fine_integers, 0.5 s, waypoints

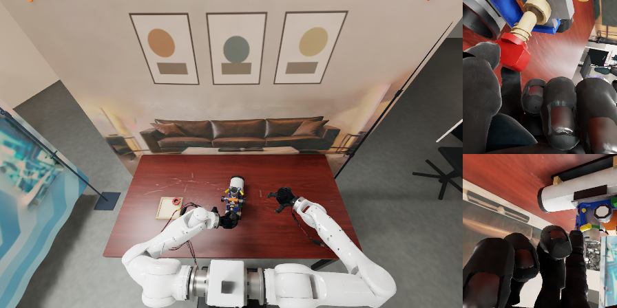R 413 -246 248, -13 39 -91, -94 -34 -1, 73, tips -77 -109 163, -51 -199 171, -30 -151 102, -14 -149 95, -2 -130 70. L 351 6 178, 49 -3 -87, -1 -100 3, 9, tips -16 145 196, -5 153 183, -1 133 118, 2 131 100, 14 126 83. Camera -71 -30 1282, 63 4 -77, 4 -100 -2
41296,-24560,24802,-23317,16292,4990,7271,-7680,-10880,16321,-5109,-19878,17133,-3021,-15070,10180,-1382,-14913,9514,-247,-13009,6978,35125,620,17767,30098,-50,7904,872,-1555,14526,19615,-470,15262,18286,-89,13310,11777,229,13132,9972,1421,12590,8319

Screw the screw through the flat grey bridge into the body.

41304,-24583,24786,-23318,16290,4976,7463,-7621,-10925,16341,-5055,-19824,17129,-3022,-15070,10178,-1383,-14913,9513,-259,-13006,6954,35292,335,17823,30089,-169,7909,68,-1570,14528,19617,-473,15270,18292,-90,13310,11776,218,13135,9958,1434,12584,8336
